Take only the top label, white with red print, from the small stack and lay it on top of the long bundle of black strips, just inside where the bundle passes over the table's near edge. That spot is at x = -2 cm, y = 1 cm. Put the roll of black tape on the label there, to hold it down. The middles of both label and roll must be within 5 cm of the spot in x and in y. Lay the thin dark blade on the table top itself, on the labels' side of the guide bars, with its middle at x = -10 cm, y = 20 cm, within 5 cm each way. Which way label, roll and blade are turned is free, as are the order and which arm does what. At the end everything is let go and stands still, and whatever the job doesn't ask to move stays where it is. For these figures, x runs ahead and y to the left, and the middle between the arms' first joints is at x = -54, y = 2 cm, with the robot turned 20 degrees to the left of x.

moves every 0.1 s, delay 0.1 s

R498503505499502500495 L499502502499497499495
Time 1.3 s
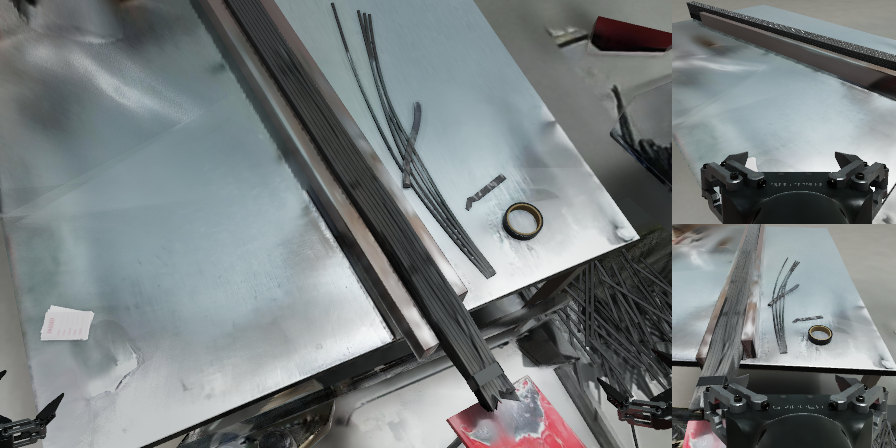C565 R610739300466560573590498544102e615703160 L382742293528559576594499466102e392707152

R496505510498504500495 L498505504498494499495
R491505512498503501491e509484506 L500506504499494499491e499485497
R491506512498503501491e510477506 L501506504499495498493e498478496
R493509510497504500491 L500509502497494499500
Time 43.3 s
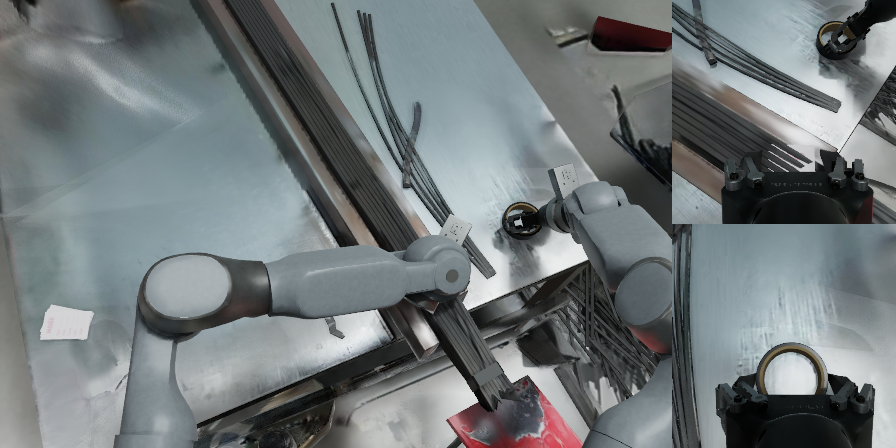C565 R599800390489592538596499529086e600672295 L549775349521592532586499449070e447682306

R501488500500500500506 L499494500
R500483501 L498491501
R501484499 L499489501
R503486499e495487499 L499489501
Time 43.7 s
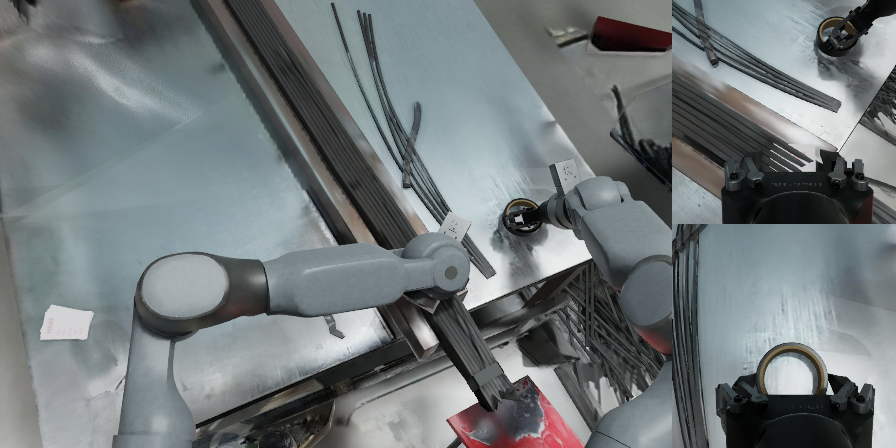C565 R598796390489592538595500530086e600669295 L548773349520593532586498450070e447681306

R503486499e494487500 L499490501
R501485500 L499490501
R500484500 L499490501
R500490500 L500492500
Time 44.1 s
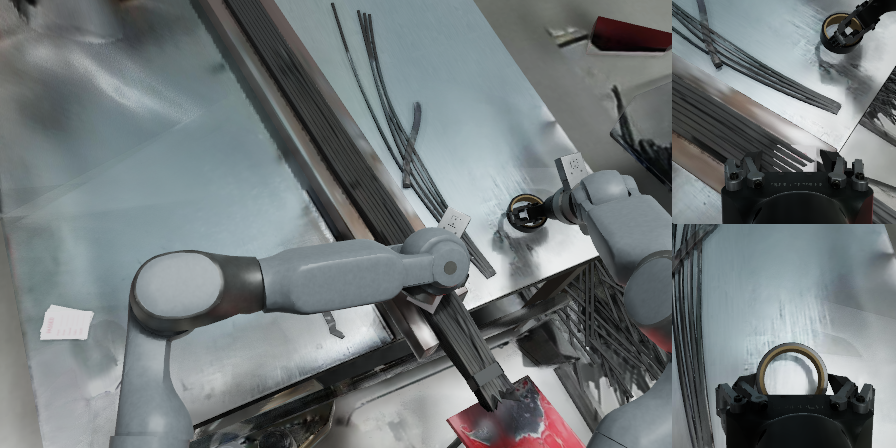C565 R599790390489592538596499529086e599665294 L547770350520593532586498450070e446679306

R501496499 L500496500
R502500498
hold
hold
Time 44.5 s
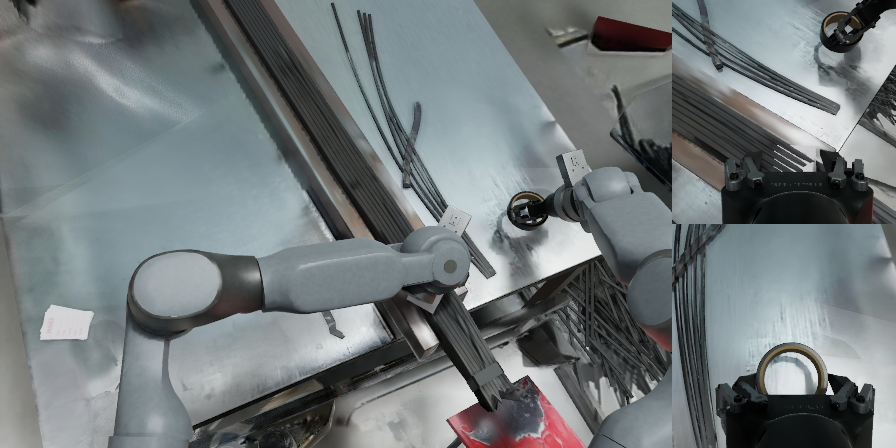C565 R599788390489592538596499530086e599663293 L547768350521592532586498449070e444678306

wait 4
L492498502501499500500e494498500
L471494506501497501500e476494498
L445490509502495501500e454490494
L426487506502494500500e435487488
L419485497502494500500e427486480
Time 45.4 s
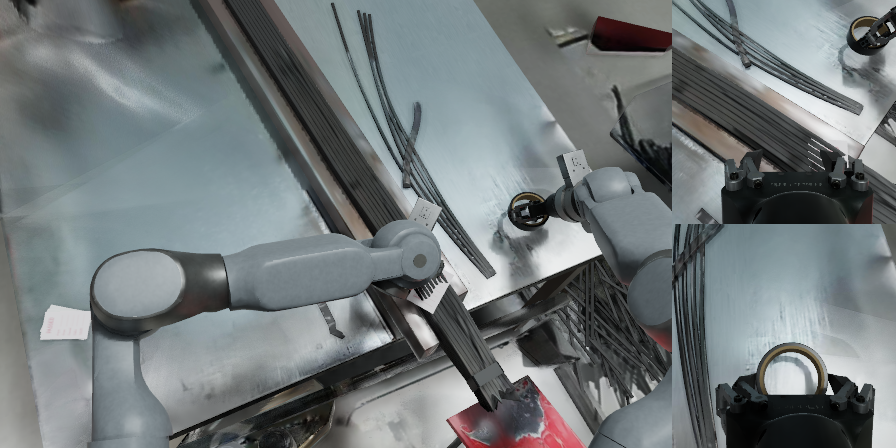C565 R599788390489592538596499530086e599663293 L531765353518592535589500455070e432675304

L422485489502494499500e429488474
L433487482501494499500e437491470
L449491480501495499500e452495473
L472495484e471497482
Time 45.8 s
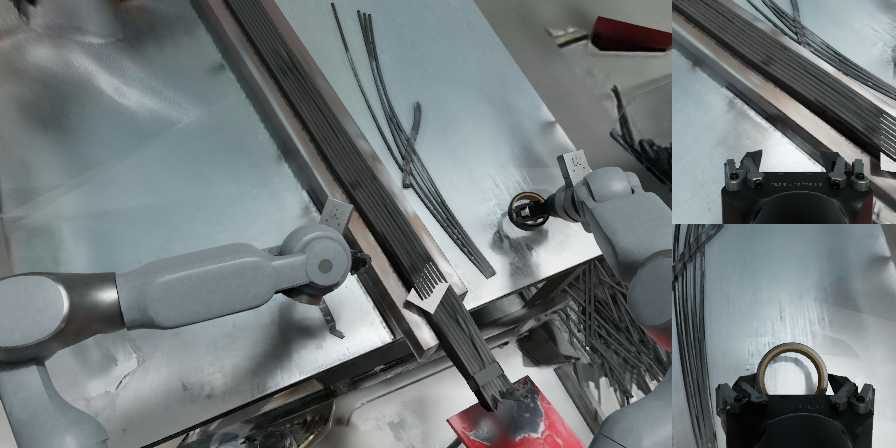C565 R599788390489592538596499530086e599663293 L500758351516590540593499464070e405671295

L490500491e489499492
L499501497
hold
hold
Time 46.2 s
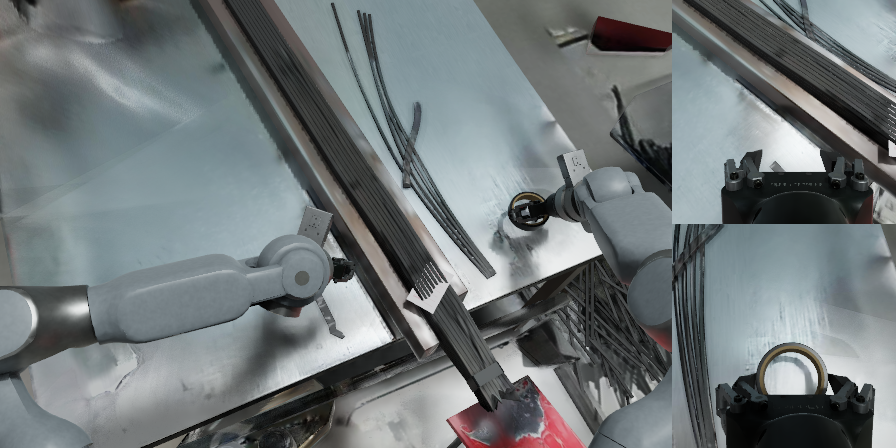C565 R599788390489592538596499530086e599663293 L495757348516590540594499465070e399670291

hold
R496499500e499498500
R486494498500500501500e498492499
R471488494501500502500e496483496
R456482490501499503500e494475493
R447477484501498504500e493470491
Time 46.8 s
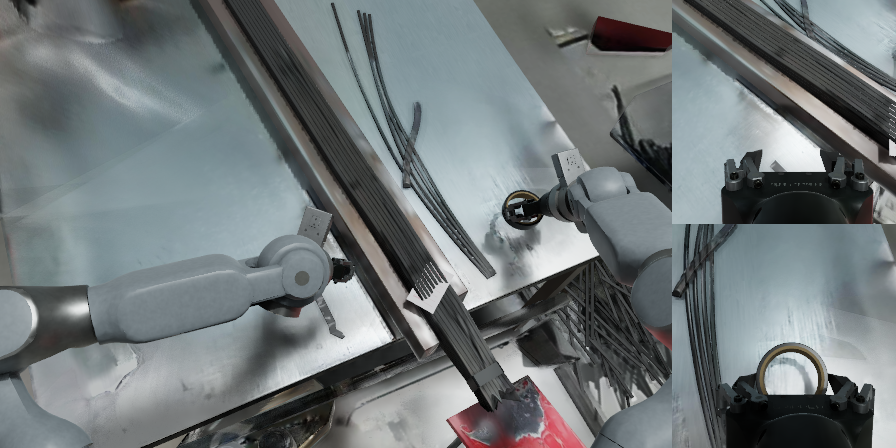C565 R593785389488591539596500528086e598658292 L495757348516590540594499465070e399670291

R443474477501498503500e492465487
R442473468e491462483
R442473460e491461480
R446474453e491462477
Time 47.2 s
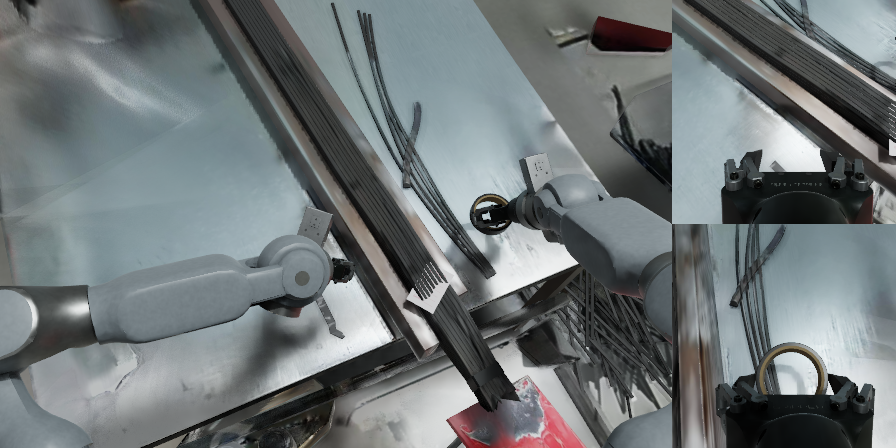C565 R573774380486590540596502529086e596645286 L495757348516590540594499465070e399670291

R454477448e491464476
R464482446498499499500e492467475
R474486448497499497500e492472477
R480489454498499497500e493477480
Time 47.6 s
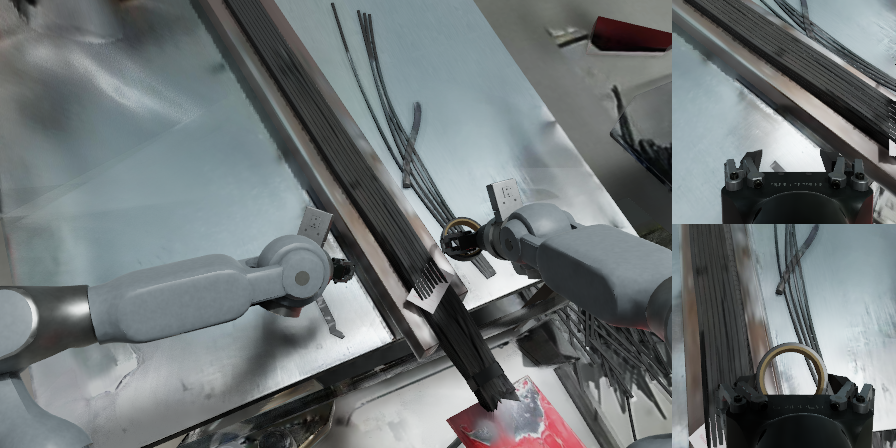C565 R557764361486591539596502529086e593631277 L495757348516590540594499465070e399670291

R485493464499499498500e495483484
R491497477e497490491
R496499490e498496497
R499500497
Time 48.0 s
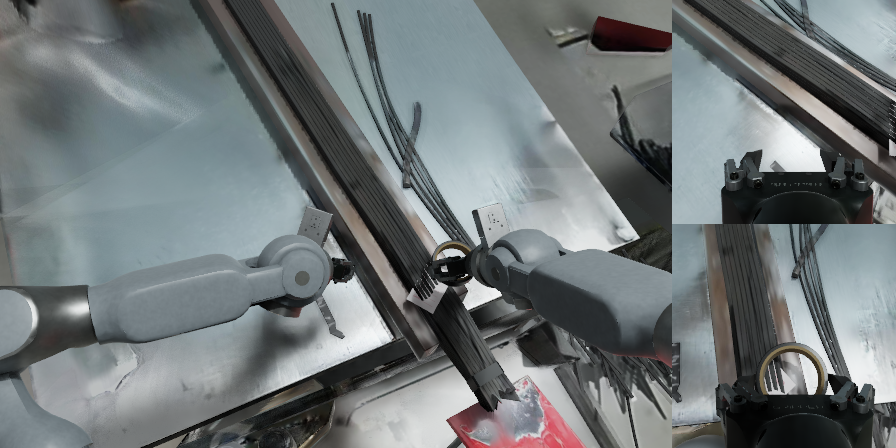C565 R552762349488592538595500530086e591625271 L495757348516590540594499465070e399670291

R500501498
R500501498
hold
hold
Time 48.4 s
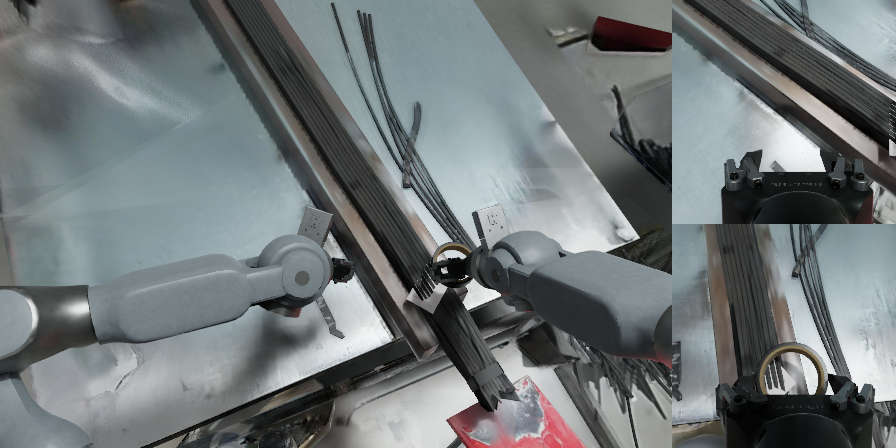C565 R552762349488592538595500530086e591625271 L495757348516590540594499465070e399670291

hold
R495502496
R491504493
R488506490
R488507489
R491505491e507506503
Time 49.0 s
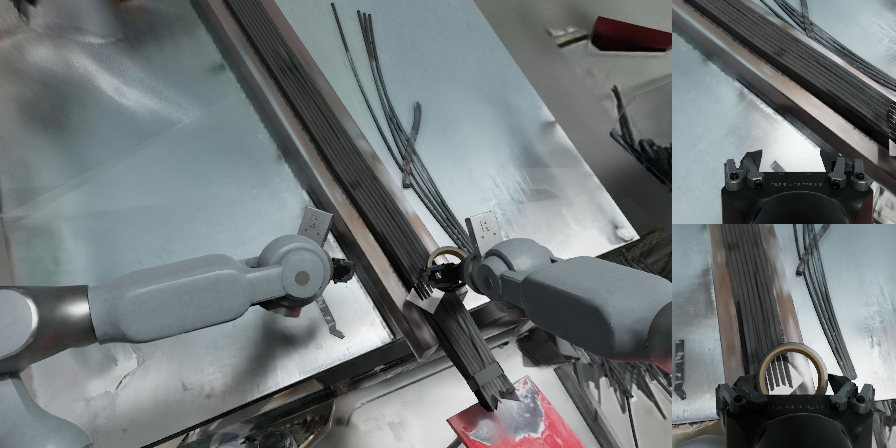C565 R549763346488592538596500529086e590625271 L495757348516590540594499465070e399670291

R492506492e510509504
R491509492
R490511492
R493512493
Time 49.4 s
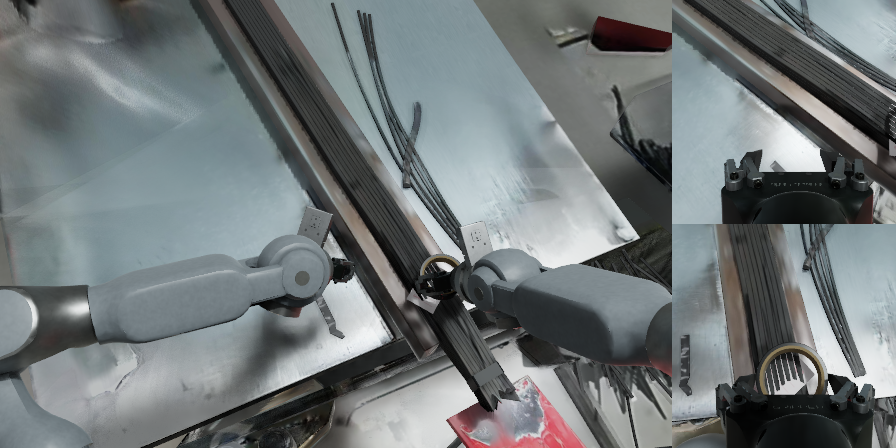C565 R546766344488592538596500530086e592627273 L495757348516590540594499465070e399670291

R494513494e507512509
R496511495e510513508
R496509497
R498506499
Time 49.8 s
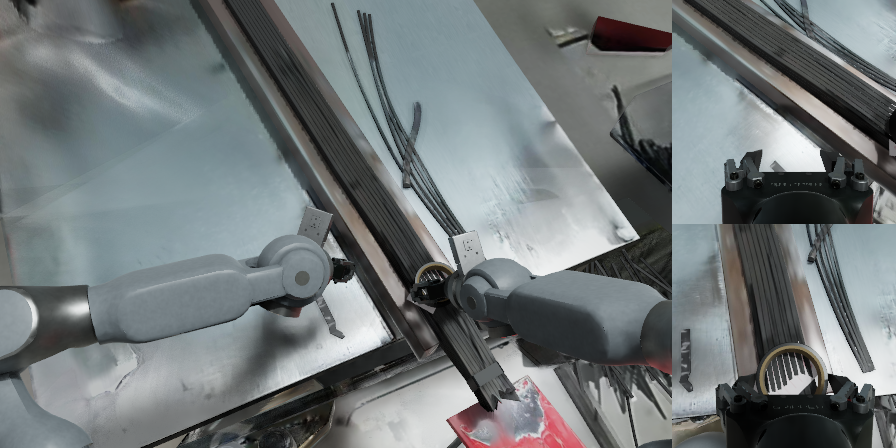C565 R544770342489592538595500530086e593630275 L495757348516590540594499465070e399670291

R499504500
R500502500500500500515
R500501501500500499515e507505501
R499500501500500500512e507505501
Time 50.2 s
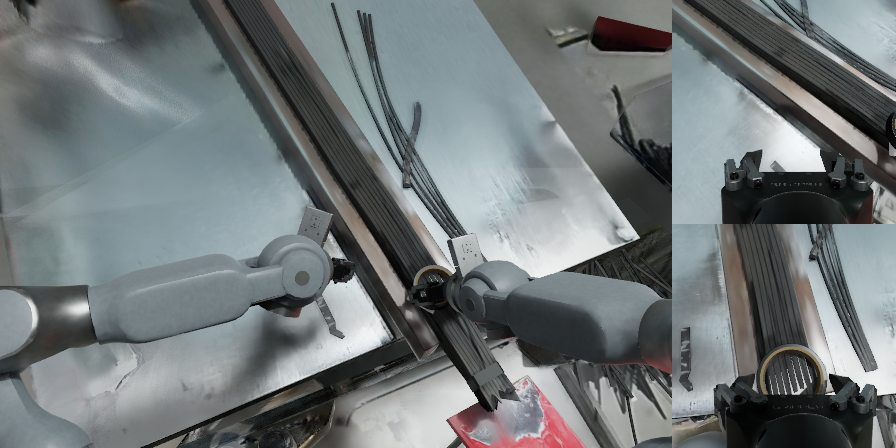C565 R544771342489592538595499530093e593631276 L495757348516590540594499465070e399670291

hold
hold
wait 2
R501495499
R501489496
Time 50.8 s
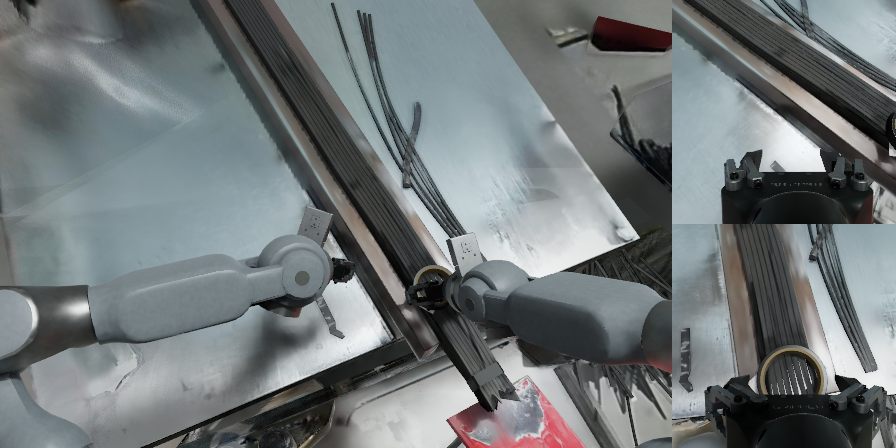C565 R544771342489592538595500530101e595632276 L495757348516590540594499465070e399670291

R501486495
R501486493
R502486493e513498487
R502487494e514500488
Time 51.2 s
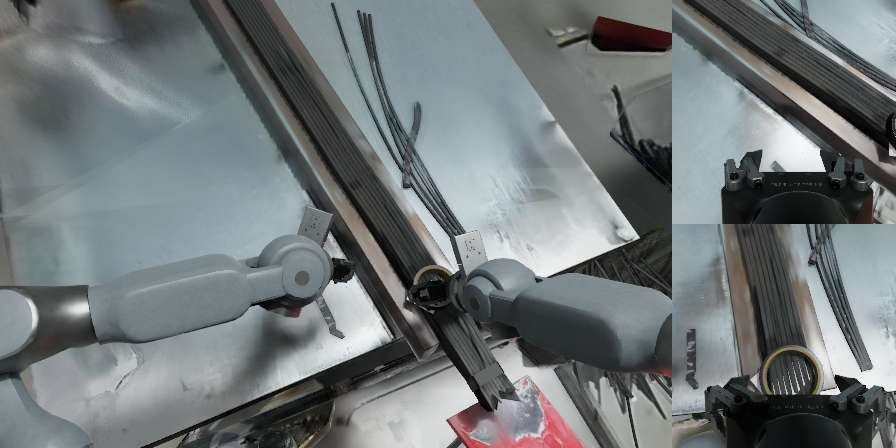C565 R544766340489592538595500530101e597629272 L495757348516590540594499465070e399670291

R501487493
R501488491
R502488490
R503489489
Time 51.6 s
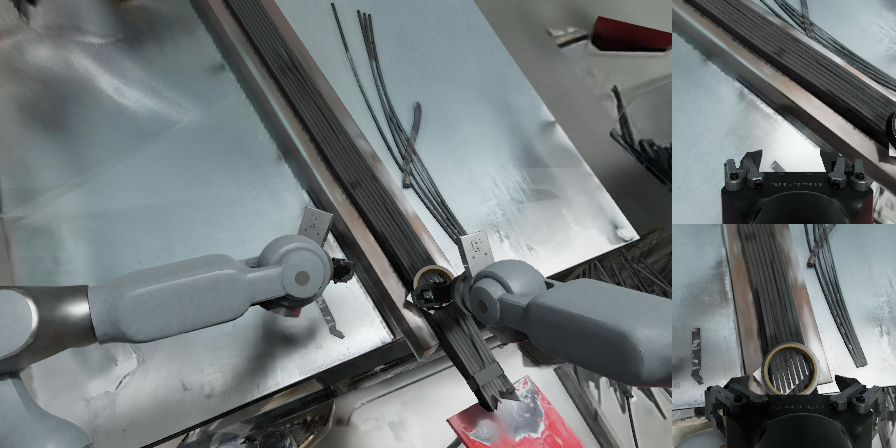C565 R545760338488592538595500530101e601628266 L495757348516590540594499465070e399670291

R504489490e512500486
R504489490e513501486
R500493494
R499498497
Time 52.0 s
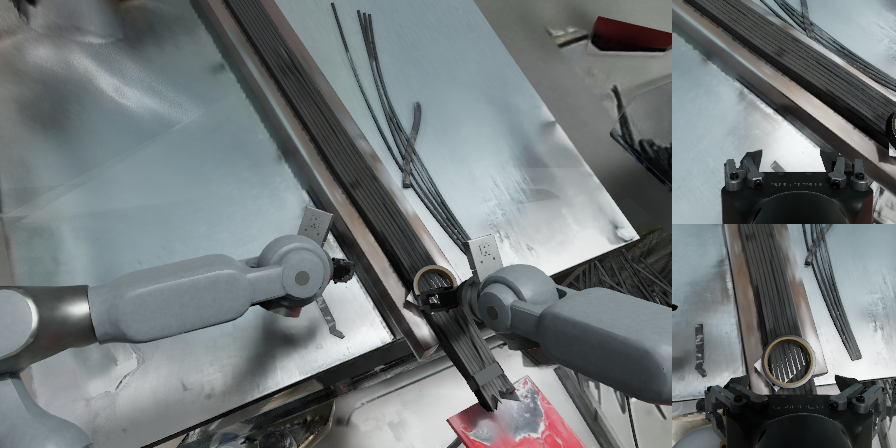C565 R546756334488592538596500530101e604627261 L495757348516590540594499465070e399670291

R499500498
R500500498
hold
hold
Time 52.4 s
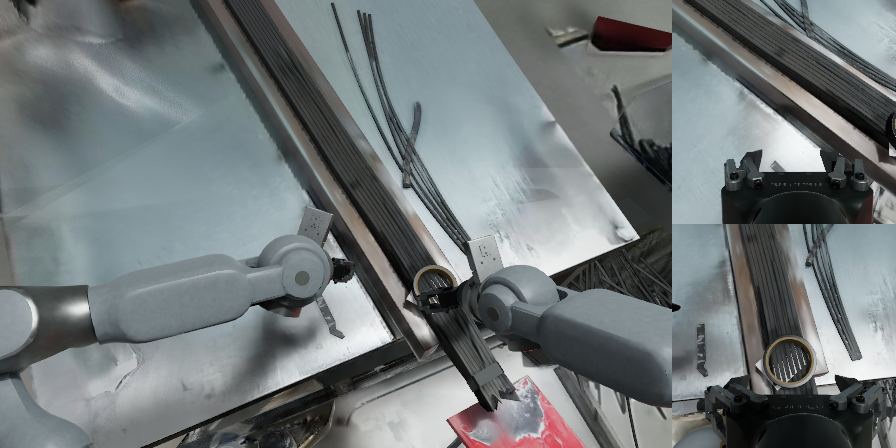C565 R546756334488592538595500530101e605627260 L495757348516590540594499465070e399670291

hold
hold
hold
hold
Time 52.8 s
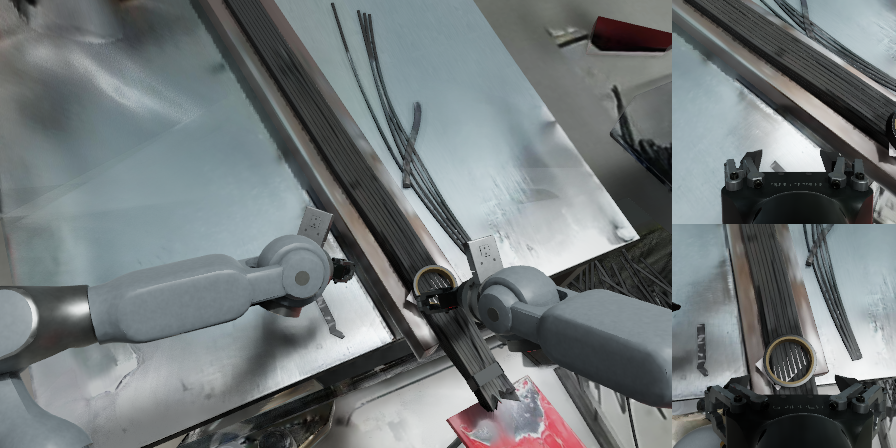C565 R546756334488592538595500530101e605627260 L495757348516590540594499465070e399670291

hold
hold
hold
hold
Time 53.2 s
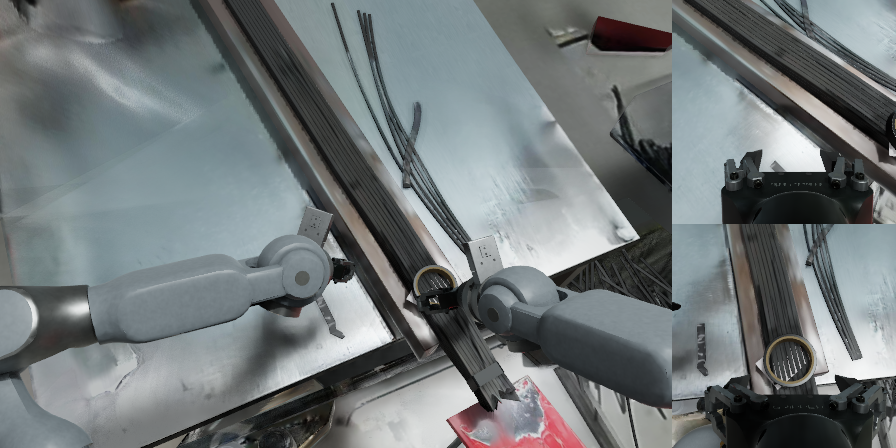C565 R546756334488592538595500530101e605627260 L495757348516590540594499465070e399670291

hold
hold
hold
hold
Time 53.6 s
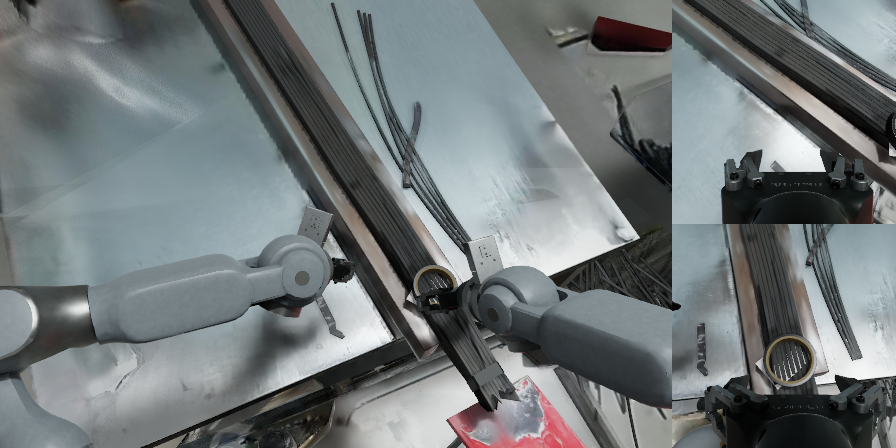C565 R546756334488592538595500530101e605627260 L495757348516590540594499465070e399670291

done
